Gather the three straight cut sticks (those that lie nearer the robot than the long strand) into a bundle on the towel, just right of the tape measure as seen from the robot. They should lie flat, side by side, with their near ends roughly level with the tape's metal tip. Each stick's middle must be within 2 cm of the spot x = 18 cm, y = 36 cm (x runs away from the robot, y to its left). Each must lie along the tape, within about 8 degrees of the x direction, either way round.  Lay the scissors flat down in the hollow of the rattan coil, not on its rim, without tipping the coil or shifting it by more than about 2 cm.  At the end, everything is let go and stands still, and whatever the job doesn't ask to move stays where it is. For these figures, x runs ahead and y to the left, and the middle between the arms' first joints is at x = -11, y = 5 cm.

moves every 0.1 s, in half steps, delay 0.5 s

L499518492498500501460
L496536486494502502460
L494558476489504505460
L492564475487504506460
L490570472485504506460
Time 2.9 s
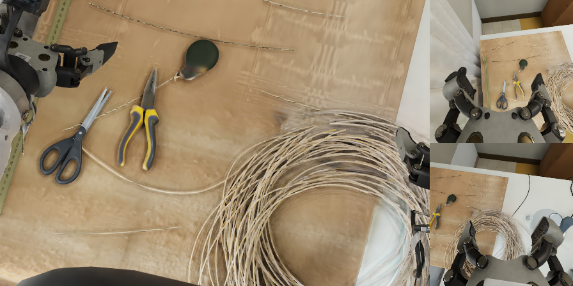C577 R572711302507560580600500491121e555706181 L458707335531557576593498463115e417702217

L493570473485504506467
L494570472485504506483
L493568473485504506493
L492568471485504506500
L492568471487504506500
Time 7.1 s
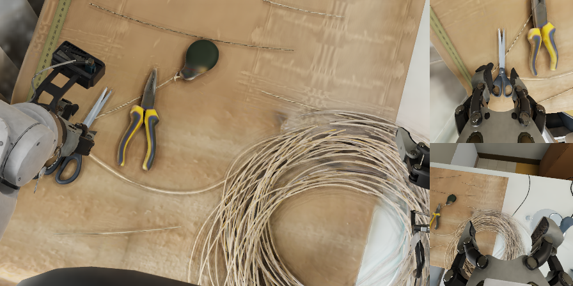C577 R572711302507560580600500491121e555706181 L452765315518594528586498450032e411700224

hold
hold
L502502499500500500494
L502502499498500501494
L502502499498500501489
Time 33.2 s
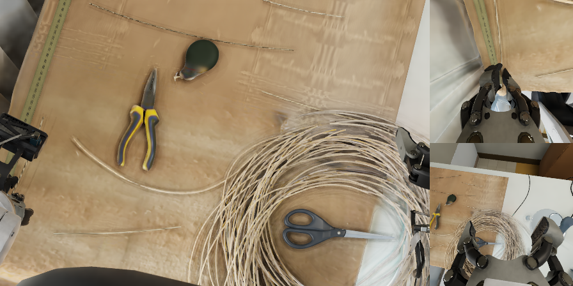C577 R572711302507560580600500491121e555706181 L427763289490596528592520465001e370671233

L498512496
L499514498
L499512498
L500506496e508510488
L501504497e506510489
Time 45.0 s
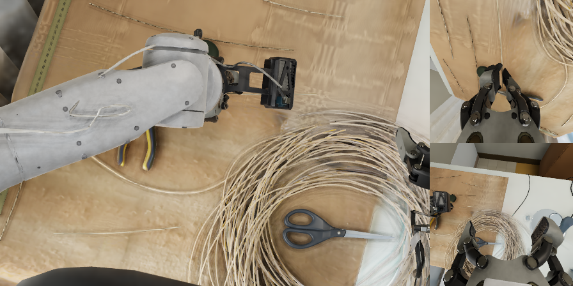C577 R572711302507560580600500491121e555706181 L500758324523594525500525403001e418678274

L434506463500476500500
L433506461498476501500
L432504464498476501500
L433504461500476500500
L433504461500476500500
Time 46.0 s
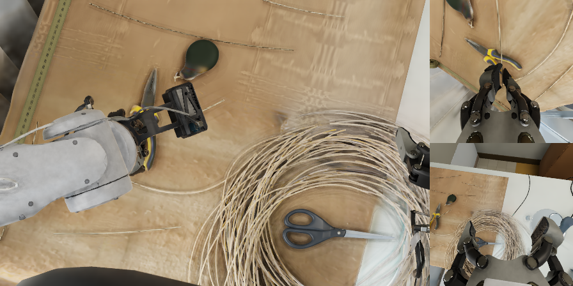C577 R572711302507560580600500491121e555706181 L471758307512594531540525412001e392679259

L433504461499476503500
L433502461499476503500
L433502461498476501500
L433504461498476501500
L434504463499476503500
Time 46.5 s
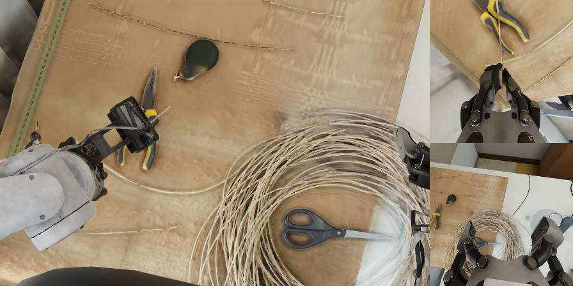C577 R572711302507560580600500491121e555706181 L455759299505594533559525423001e381675252

L439504465501476502500
L445502469500476500500
L467502479498486501500
L477506486498486501500e495504478
L475510487500480500500e498510475
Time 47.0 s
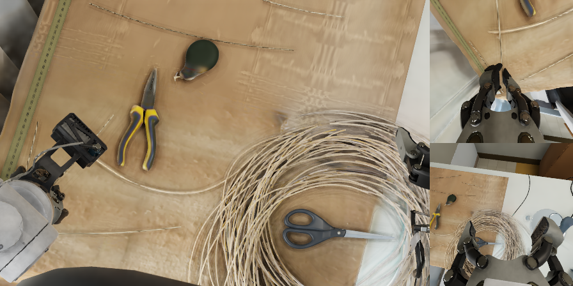C577 R572711302507560580600500491121e555706181 L438759290496594533575525439001e372669244

L478514485500474500500
L485514489499474503500
L491514493498476501500
L492514497500478500500
L492516497500482500500e513530470
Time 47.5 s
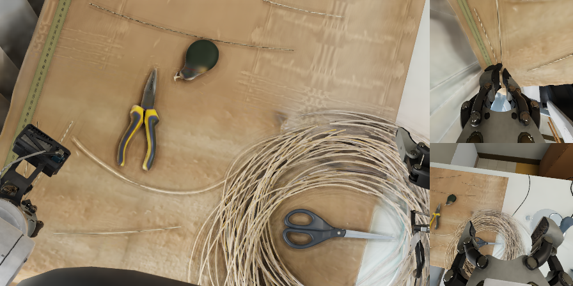C577 R572711302507560580600500491121e555706181 L431760286491594532584524451001e369667240

L496518495500488500500e513532464
L495518493498492501500
L496516495
L496510500
L498510501e508516473
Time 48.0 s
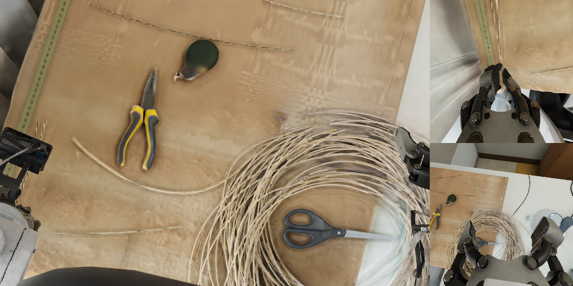C577 R572711302507560580600500491121e555706181 L428763285485594530592525469001e371671237

L497514499e510520467
L496512495
L495506498
hold
hold
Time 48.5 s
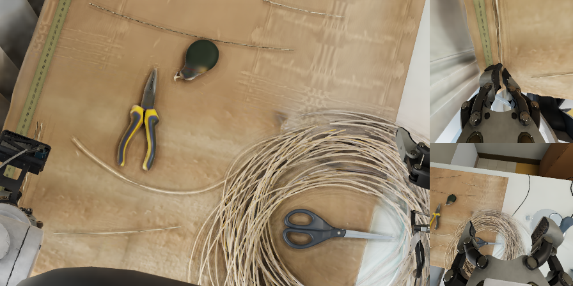C577 R572711302507560580600500491121e555706181 L428766285484594529592525471001e373675232

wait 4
L500500500500500500514
L500498500500502500514
L502480499500502500511
L504462498e493494488
L525458498502510499500e501502491
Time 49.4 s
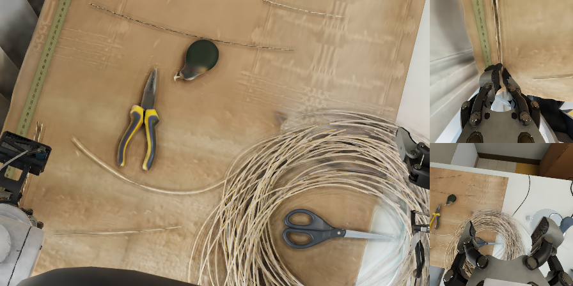C577 R572711302507560580600500491121e555706181 L428767284484594528593525472002e374677229

L549464492500518496500
L566484487498526496500
L571496489498532496500
L574504486498534494500
L571504489498532496500
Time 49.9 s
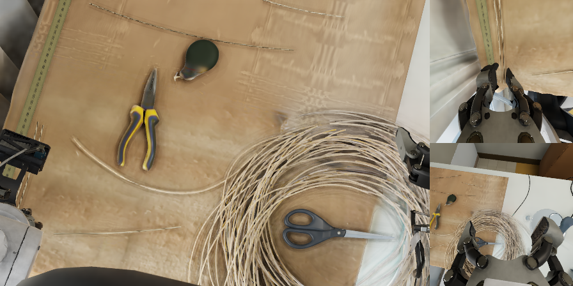C577 R572711302507560580600500491121e555706181 L430761283485594529591525467014e374678229

L571506487498532496500
L571506487498532496500
L563504488497532497500
L555504492497532499500
L543502493497532499500
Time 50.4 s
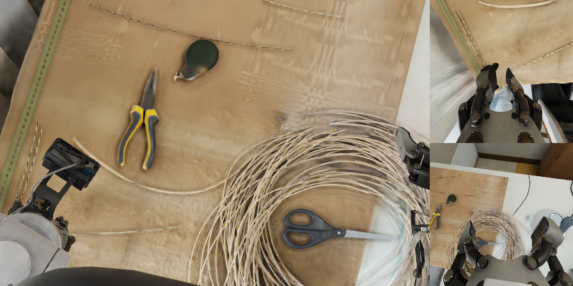C577 R572711302507560580600500491121e555706181 L448760280496595531579521443014e378681232

L534502494497532497500
L524502496497532497500
L514502498497532499500
L510502498497532499500
L511502500497532499500
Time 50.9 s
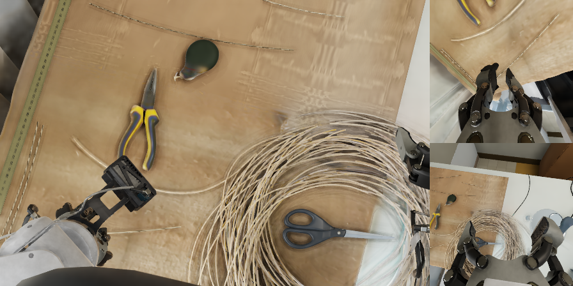C577 R572711302507560580600500491121e555706181 L461761278506596528561519423014e383684235

L511502500498532501500
L511500500498530501500
L510500498497530499500
L511502500497530499500
L504502500498518501500
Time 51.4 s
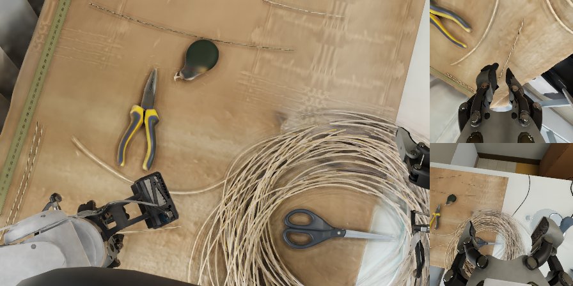C577 R572711302507560580600500491121e555706181 L466762276516596521534515407014e382683240

L504500500498510501500
L509502496498512501500
L508502499500508500500
L504500500
hold
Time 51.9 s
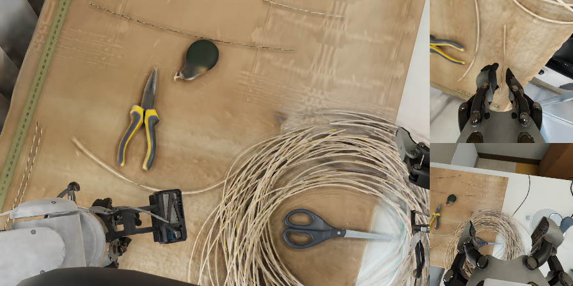C577 R572711302507560580600500491121e555706181 L469762276521597515512513402014e382681243

hold
hold
L500504500
L498510501
L498512501
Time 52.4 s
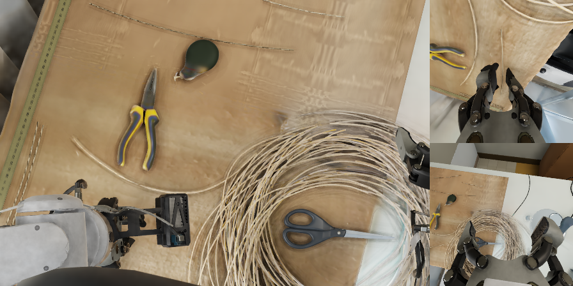C577 R572711302507560580600500491121e555706181 L470762275522597514508513401014e383681244

L500512500
L500512500
L499514498
L499514498
L501514497
L499514498
L499512498
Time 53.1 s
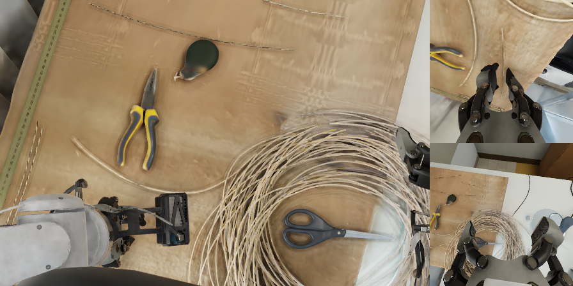C577 R572711302507560580600500491121e555706181 L470765276522597515508513401014e383682244

L501508497
L501504497
hold
hold
hold
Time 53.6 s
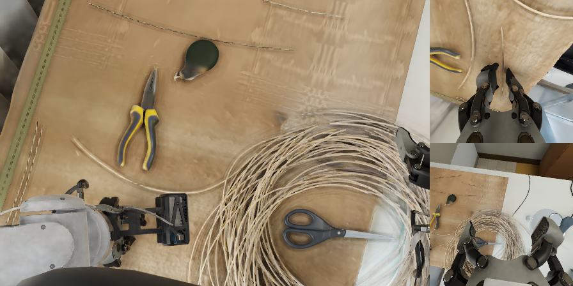C577 R572711302507560580600500491121e555706181 L470768276522597515508513401014e384682244

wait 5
L499504498498500501495
L499506498498500501495
L499506498500498500495
L498504501501498502495
L496504502501500502495
L495504504
L494502507
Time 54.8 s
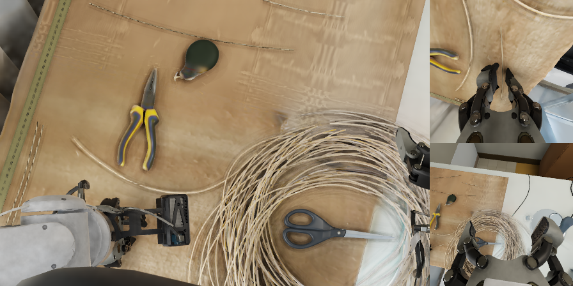C577 R572711302507560580600500491121e555706181 L470768276522597514508512401009e384683244

L494502507
L492482508
L491462510
L486442534
L480434559
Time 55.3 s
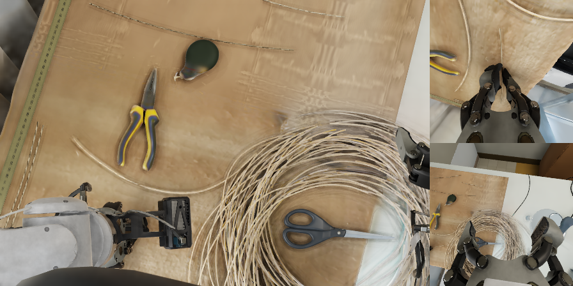C577 R572711302507560580600500491121e555706181 L471769275522597514507512401001e384682244

L483456551
L496480526
L503494503
L502494504
L502496504
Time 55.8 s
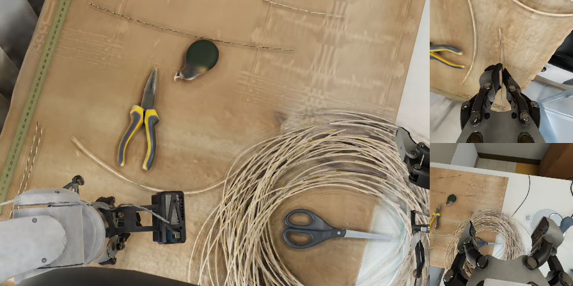C577 R572711302507560580600500491121e555706181 L467760279521597512507511401001e382680245

L502498504
hold
hold
L485500511500492500500
L468500518500484500500
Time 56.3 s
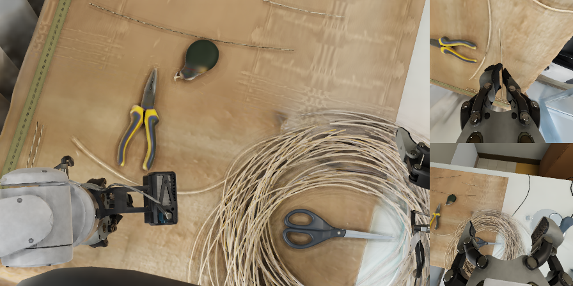C577 R572711302507560580600500491121e555706181 L466758282521597514508513401001e380678247

L453502522500472500500
L447504523500464500500
L444504522498462501500
L444504522498462501500
L445504524500460500500
L445506524501460502500
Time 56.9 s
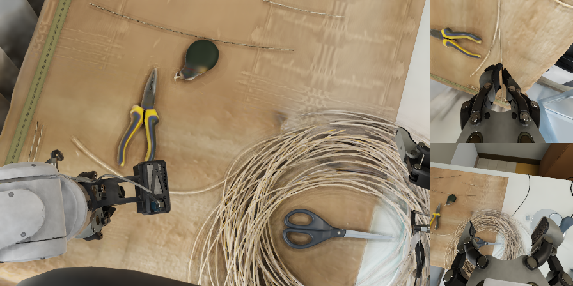C577 R572711302507560580600500491121e555706181 L462758286520597517519513403001e378676246

L444506522499462503500
L444506522498462501500
L449508522498460501500
L454508520500460500500
L468512512500460500500
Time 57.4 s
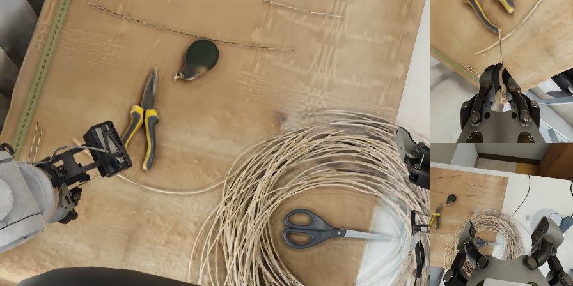C577 R572711302507560580600500491121e555706181 L449758292513596523552513416001e374673242

L476514506498460501500e514526481
L487516501497462499500
L492514501500460500500
L493516499500462500500
L497516499499464498500
